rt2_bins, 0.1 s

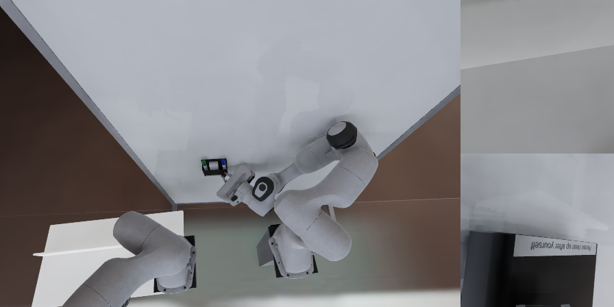R 333 7 166, 74 66 -9, -67 73 -13, 0. L -10 453 36, 29 -4 -96, -15 -99 -1, 76. Camera -128 4 1289, 46 -3 -89, -11 -99 -2

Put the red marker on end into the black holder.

0 128 128 128 128 128 128 255 127 127 129 127 126 114 131
